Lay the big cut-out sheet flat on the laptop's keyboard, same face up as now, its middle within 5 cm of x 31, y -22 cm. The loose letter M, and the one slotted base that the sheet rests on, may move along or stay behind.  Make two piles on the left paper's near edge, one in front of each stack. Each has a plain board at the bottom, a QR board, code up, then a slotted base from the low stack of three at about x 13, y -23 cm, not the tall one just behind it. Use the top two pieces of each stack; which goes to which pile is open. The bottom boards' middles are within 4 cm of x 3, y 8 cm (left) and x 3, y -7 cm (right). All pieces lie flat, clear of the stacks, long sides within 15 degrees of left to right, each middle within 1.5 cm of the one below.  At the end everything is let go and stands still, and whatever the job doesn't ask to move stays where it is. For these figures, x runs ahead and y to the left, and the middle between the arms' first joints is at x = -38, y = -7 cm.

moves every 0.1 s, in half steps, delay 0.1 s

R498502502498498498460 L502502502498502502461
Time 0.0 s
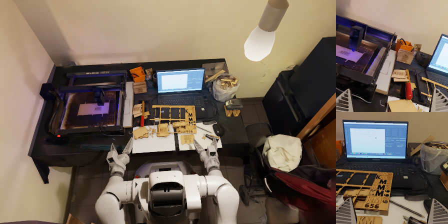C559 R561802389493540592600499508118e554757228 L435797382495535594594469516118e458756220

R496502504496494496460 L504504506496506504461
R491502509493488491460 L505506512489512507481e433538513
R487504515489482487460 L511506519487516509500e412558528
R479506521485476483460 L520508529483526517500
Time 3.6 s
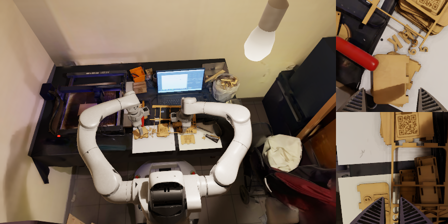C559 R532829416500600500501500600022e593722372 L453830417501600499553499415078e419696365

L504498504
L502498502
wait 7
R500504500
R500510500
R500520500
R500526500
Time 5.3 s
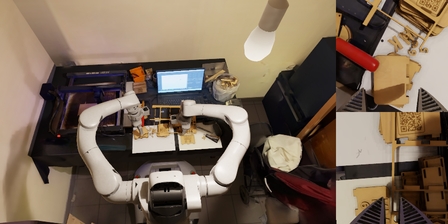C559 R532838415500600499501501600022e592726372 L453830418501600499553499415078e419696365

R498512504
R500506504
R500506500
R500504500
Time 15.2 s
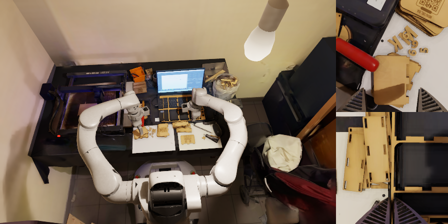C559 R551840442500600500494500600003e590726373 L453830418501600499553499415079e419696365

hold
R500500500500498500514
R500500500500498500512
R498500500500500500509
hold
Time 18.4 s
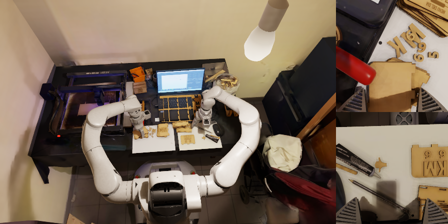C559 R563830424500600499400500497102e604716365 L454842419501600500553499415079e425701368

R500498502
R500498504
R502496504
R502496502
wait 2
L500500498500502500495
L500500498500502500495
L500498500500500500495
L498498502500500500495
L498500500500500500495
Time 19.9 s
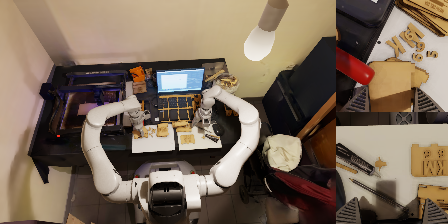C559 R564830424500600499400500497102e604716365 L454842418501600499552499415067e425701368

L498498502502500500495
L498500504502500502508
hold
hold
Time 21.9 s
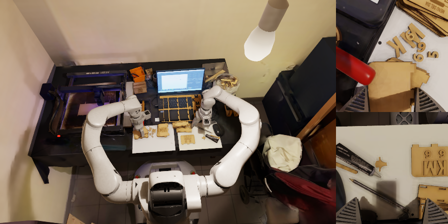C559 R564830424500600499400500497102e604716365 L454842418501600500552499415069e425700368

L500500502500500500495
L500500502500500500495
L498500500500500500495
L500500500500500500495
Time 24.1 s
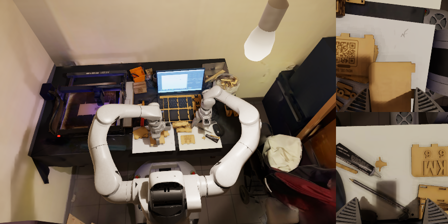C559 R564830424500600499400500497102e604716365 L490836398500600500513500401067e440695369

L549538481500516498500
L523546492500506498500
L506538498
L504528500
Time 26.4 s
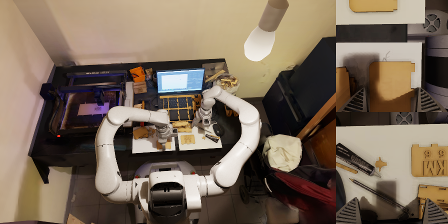C559 R564830424500600499400500497102e604716365 L497845396501600500506500400076e447700371

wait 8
L500492500
L500484500
L500460502
L498440504
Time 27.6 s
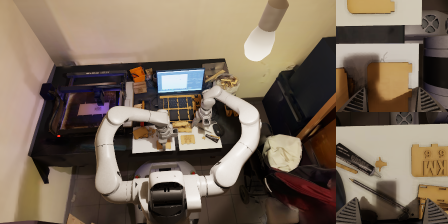C559 R564830424500600499400500497102e604716365 L497843395501600499506499400075e446698370

L471434520500492500505
L444434534500482500505
L412456552502472500500
L394480561502468502500
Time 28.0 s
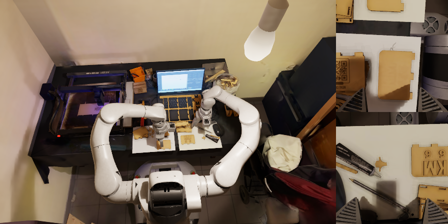C559 R564830424500600499400500497102e604716365 L488832400502600500516499401079e439692368

L384492562500464502500e445492488
L383490566500462500500
L395488565502464498500
L401490563502468498500
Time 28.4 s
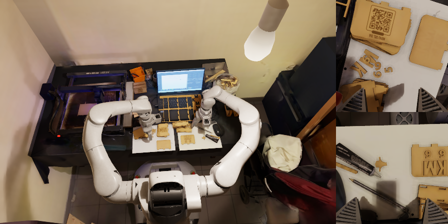C559 R564830424500600499400500497102e604716365 L466831411501600499540499409079e429691366

L425500549502476500500
L447508537502484500500
L475512518500492500500
L489512507
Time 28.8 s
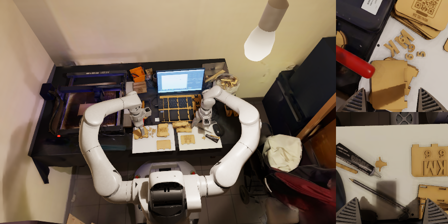C559 R564830424500600499400500497102e604716365 L454832418501600499552499414079e425692366

L498508504
L500502504
L500500504
L498500504
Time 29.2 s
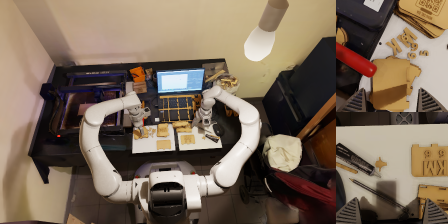C559 R564830424500600499400500497102e604716365 L454833418501600499552499414079e425693366

L498500504
L498500504
L498500504
L498500504
L498500504
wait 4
L502506500
L502512500
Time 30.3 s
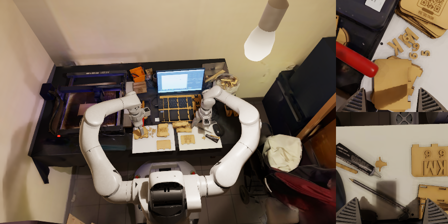C559 R564830424500600499400500497102e604716365 L454833418501600499552499414079e425694366

L500524498
L498532500
L498536500
L500536500
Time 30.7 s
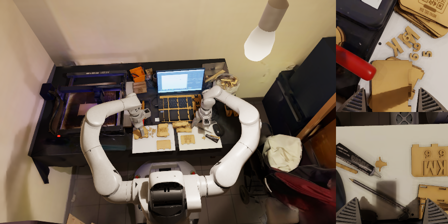C559 R564830424500600499400500497102e604716365 L454838418501600499552499414079e426697367

L500526500
L498518500
L498510502
L498506502
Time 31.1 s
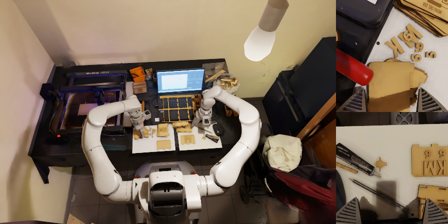C559 R564830424500600499400500497102e604716365 L454842418501600499552498414079e426699368

hold
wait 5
L500500500500502500495
L500500500500502500495
L502500496500500498495
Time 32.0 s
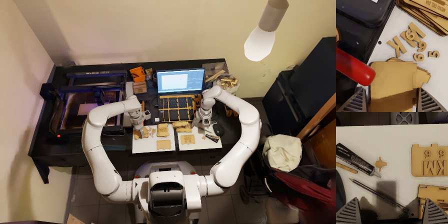C559 R564830424500600499400500497102e604716365 L454843419501600500551500414074e426700368

L504500496500500498495
L502498498500500500495
L504498498500500500495
L502498496498500500495
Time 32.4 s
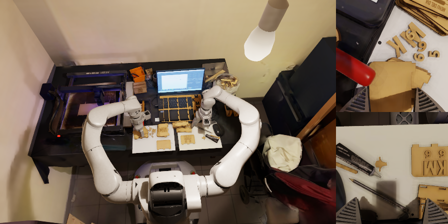C559 R564830424500600499400500497102e604716365 L454843419501600500551500414068e426700368

L502498496498500500495
L502498496500500500495
L500498498500500500495
L502498496498498500508
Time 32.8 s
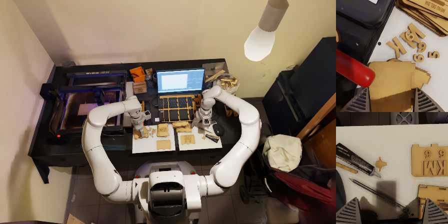C559 R564830424500600499400500497102e604716365 L454843419501600500551500414067e426700368

L500498496
L500498494
L503498492
L503498492
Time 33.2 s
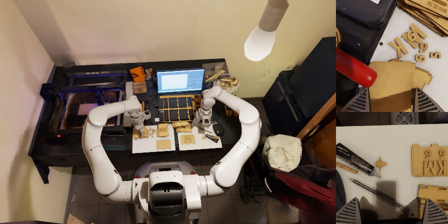C559 R564830424500600499400500497102e604716365 L454843419500600501551500414067e427700368

L503500492
L502500496
L502498496
hold
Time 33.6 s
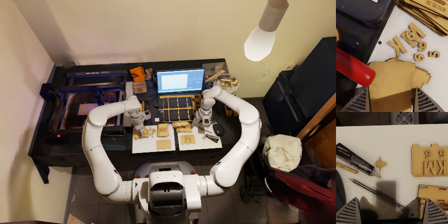C559 R564830424500600499400500497102e604716365 L454843418500600500551500414067e426699368

L502496498
L502492498
L503484486
L506476474
L504462464502508498500
L505452454502516498500
L512470435500538500500
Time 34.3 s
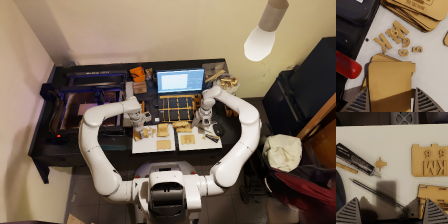C559 R564830424500600499400500497102e604716365 L456837410502600499546498411067e422695365

L515492421502556502500
L528508418500556498500
L525514430500552496500
L517528459500528498500
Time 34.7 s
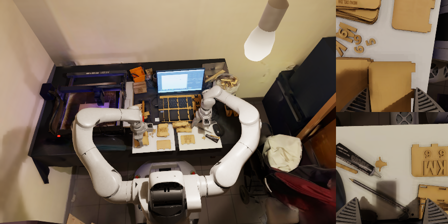C559 R564830424500600499400500497102e604716365 L458838395500600499509499400067e418691362

L513538481500508498500e493534510
L506536494e493536510
L496530494
L498516502
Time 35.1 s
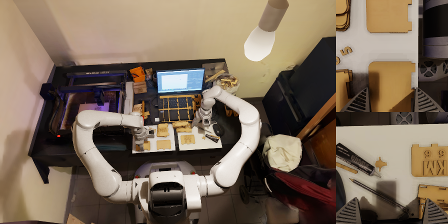C559 R564830424500600499400500497102e604716365 L460845392501600499506499400067e417694363

L500508504
L500502506
L500500506
L502500504
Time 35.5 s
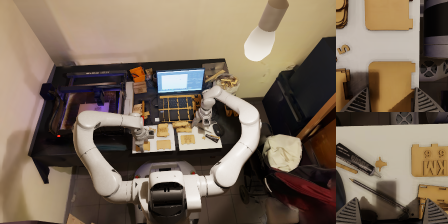C559 R564830424500600499400500497102e604716365 L459846393501600499506499400067e417695363

L502500504
L502500504
L502500504
L502500504
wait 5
L500498500500500500514
L500500500500500500508
hold
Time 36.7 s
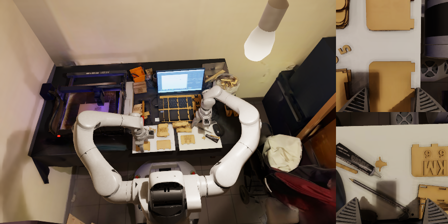C559 R564830424500600499400500497102e604716365 L460846393501600499506499400076e417695363

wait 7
L500492500
L500486500
L500466500
L498448496
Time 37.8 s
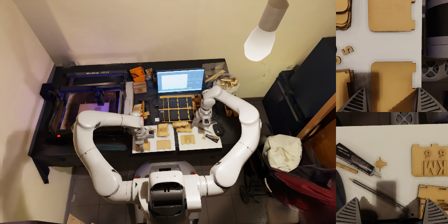C559 R564830424500600499400500497102e604716365 L460843393501600500505500400076e417693362

L504432502498504500504
L511424511498508500500
L530446530502534500500
L547472539502560500500
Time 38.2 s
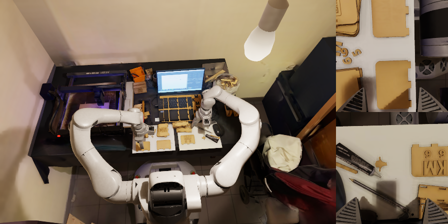C559 R564830424500600499400500497102e604716365 L463831396501600500494500400078e419686361

L554488538498568502500e547496517
L557492542498566500500e545508519
L560500538498566500500
L558502538498568502500
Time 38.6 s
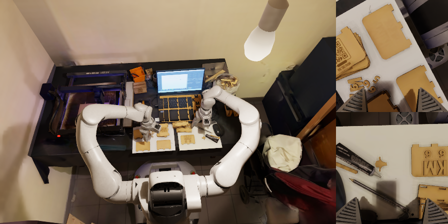C559 R564830424500600499400500497102e604716365 L475828407501600500447500415078e429685364

L558502538498568502500
L557502540498566500500e545538523
L559502540498566500500e547544523
L554506536496566502500
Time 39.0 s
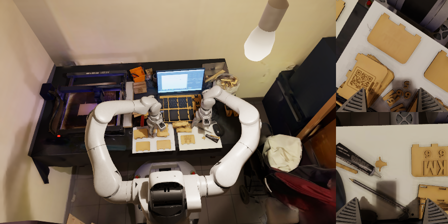C559 R564830424500600499400500497102e604716365 L487828417500600500414500450078e440691368

L550506531496562502500
L544506527498558502500
L531514516498538502500
L523520510498520500500
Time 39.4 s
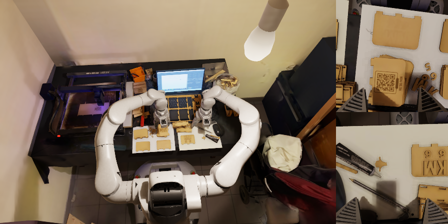C559 R564830424500600499400500497102e604716365 L496828424499600499401499486078e450699370

L510518505498508500500
L504514498
L502508498
hold
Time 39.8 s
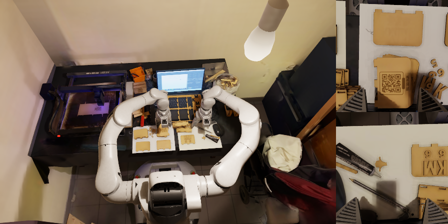C559 R564830424500600499400500497102e604716365 L497831425499600499401499490078e454703371

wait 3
L498504498
L498510498
L498524496
L496534496
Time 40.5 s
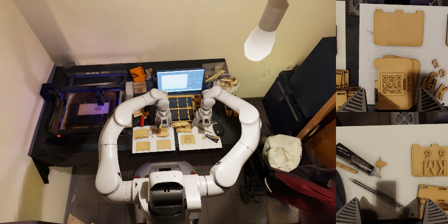C559 R564830424500600499400500497102e604716365 L498833424500600499400499490078e454704371

L494538498
L496536500
L496528500
L496520502
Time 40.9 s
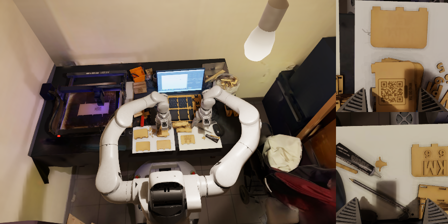C559 R564830424500600499400500497102e604716365 L498839423500600498400499490078e455707372

L496512504
L496508502
L496504502
L496504502
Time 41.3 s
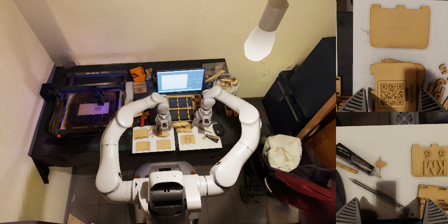C559 R564830424500600499400500497102e604716365 L497841424499600498401499490078e456709372

L496502502
L496502502
L496502502
L496502502
L496502502
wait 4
L500500502502500500495
L500500502502500500495
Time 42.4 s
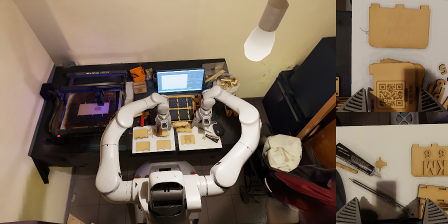C559 R564830424500600499400500497102e604716365 L498841423499600499401499490077e456709372

L498498502500500500495
L498498502500500500495
L498498502500500500495
L498498500500500500495
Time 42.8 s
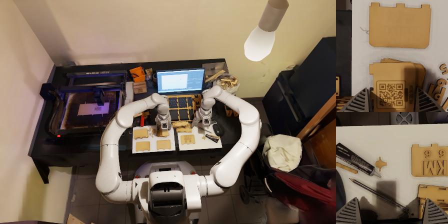C559 R564830424500600499400500497102e604716365 L497841424499600499401499490068e455709372

L498498500500500500495
L498498500500500500495
L500498502500500500495
L500498502500500500508
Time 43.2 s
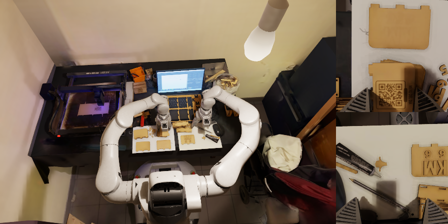C559 R564830424500600499400500497102e604716365 L497841423499600499401499490067e455708372

hold
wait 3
L500496500
L500492500
L500478500
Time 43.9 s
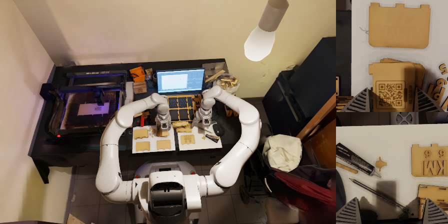C559 R564830424500600499400500497102e604716365 L497841424499600499401499490067e455707372

L500464500
L501464486500482500500
L502470474500466500500
L498482472500448500500
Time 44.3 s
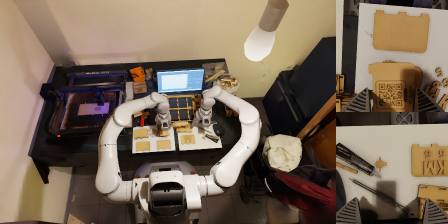C559 R564830424500600499400500497102e604716365 L498835421499600498402499479067e452703371

L496492468500436500500
L494496464502432502500
L495496462502430502500
L497498462502430500500
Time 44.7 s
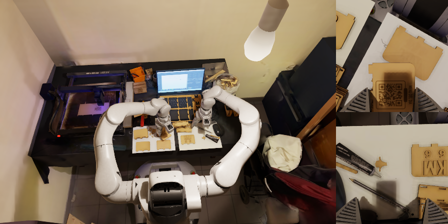C559 R564830424500600499400500497102e604716365 L498835412500600498423498436067e446697370

L495500460502432500500e470504500
L495500460500432502500e470516502
L491508451498430502500
L491512455500432502500
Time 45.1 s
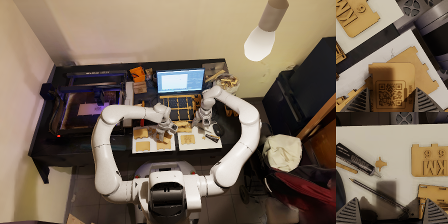C559 R564830424500600499400500497102e604716365 L498834405501600499464500407067e441699370

L489514457498432502500
L487522457498444502500
L483534455496458504500
L488544465496478502500e496542504
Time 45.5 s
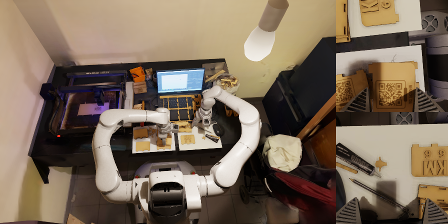C559 R564830424500600499400500497102e604716365 L498836398502600501503501400067e437708372

L489550479496494502500e510514503
L500530500
L506516504
L504512502
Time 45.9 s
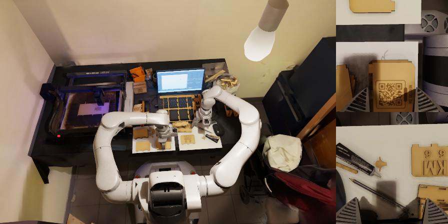C559 R564830424500600499400500497102e604716365 L497843396501600499506499400067e438712372

L502508500e518476499
L502504500e516474499
L507492509
L504496504
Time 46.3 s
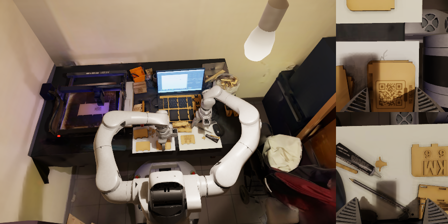C559 R564830424500600499400500497102e604716365 L497845395501600499506499400067e439710372

hold
hold
L502498500500500500514
L502498500500500500508
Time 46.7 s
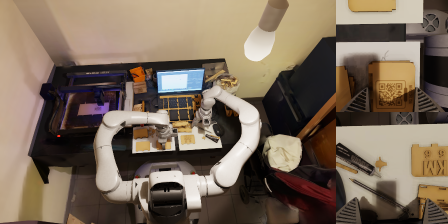C559 R564830424500600499400500497102e604716365 L497845396501600499506499400072e440710372

hold
hold
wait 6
L500494500
L500486500
